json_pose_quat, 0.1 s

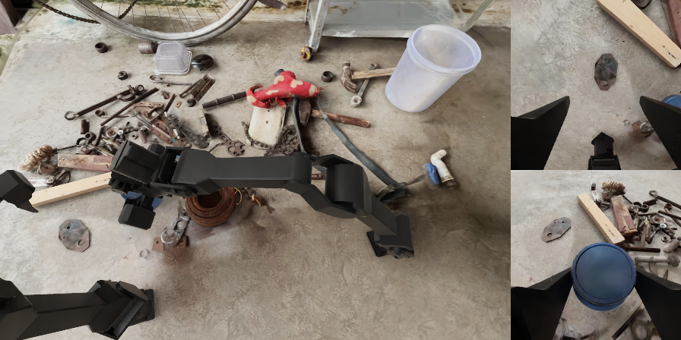R 253 263 110, 30 67 -68, 91 -40 1, 64. L 202 487 166, -2 -1 -100, 62 -79 0, 86. Camera -11 38 653, 41 -11 -91, -24 -97 0
{"right": {"position": [0.253, 0.263, 0.110], "rotation": [0.217, -0.767, -0.501, -0.338], "gripper": 0.064}, "left": {"position": [0.202, 0.487, 0.166], "rotation": [0.004, 0.945, 0.327, -0.012], "gripper": 0.086}}

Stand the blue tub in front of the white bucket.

{"right": {"position": [0.254, 0.244, 0.133], "rotation": [0.214, -0.771, -0.494, -0.340], "gripper": 0.023}}
